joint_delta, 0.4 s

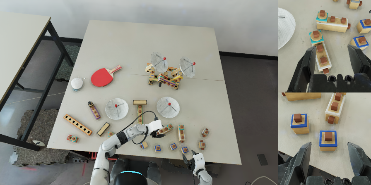R joints 30 -43 -25 -4 32 11 46, 210 -305 49, 80 31 -51, 36 -93 -1, 57. L joints -73 13 -69 34 -62 21 -24, 323 -151 100, 16 -86 -48, -97 -23 8, 51. Camera 65 -12 1050, 47 2 -88, 6 -100 1

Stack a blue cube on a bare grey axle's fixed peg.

R453516537536472489488501 L500500500500500500500501
